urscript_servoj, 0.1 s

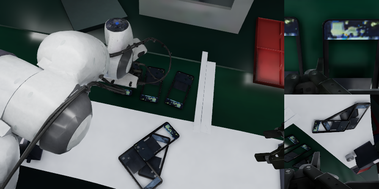R joints -14 -26 -9 -151 36 103 -98, 337 -284 274, -2 67 -74, -86 36 35, 88. L joints -32 35 18 -114 -20 147 -1, 589 159 15, 1 -2 -100, 0 100 -2, 77. Camera 75 -27 947, 45 10 -89, 22 -97 0
servoj([-0.2422, -0.4475, -0.1548, -2.6319, 0.6237, 1.7974, -1.7097]) # right
rq_move(2) # right
servoj([-0.5566, 0.6024, 0.3107, -1.9971, -0.3458, 2.5684, -0.0260]) # left
rq_move(33) # left

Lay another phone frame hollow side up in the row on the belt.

rq_move(0) # right
servoj([-0.5548, 0.6090, 0.3071, -1.9961, -0.3495, 2.5665, -0.0252]) # left
rq_move(149) # left
